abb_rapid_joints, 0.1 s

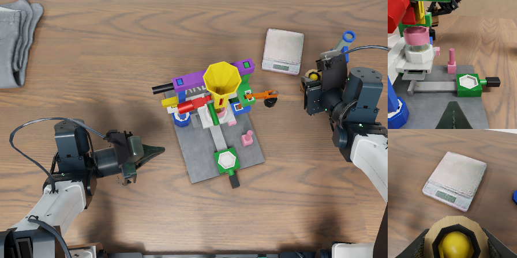R joints -4 89 42 11 -15 -11, 418 -240 130, 80 20 -57, 25 -97 1, 40. L joints 5 78 20 11 75 45, 243 111 142, 27 -94 -20, -96 -28 1, 0. Camera 22 38 925, 33 0 -95, 0 -100 0
T_ROB_R: MoveAbsJ [-4.3,89.1,41.6,11.0,-15.4,-11.3], vmax, fine, tool0;
T_ROB_R: g_MoveTo 39.8;
T_ROB_L: MoveAbsJ [4.6,78.2,20.3,11.3,74.8,44.8], vmax, fine, tool0;
T_ROB_L: g_MoveTo 0.0;

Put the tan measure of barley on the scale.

T_ROB_R: MoveAbsJ [-6.4,99.1,52.2,11.4,-22.7,-15.8], vmax, fine, tool0;
T_ROB_R: g_MoveTo 0.0;
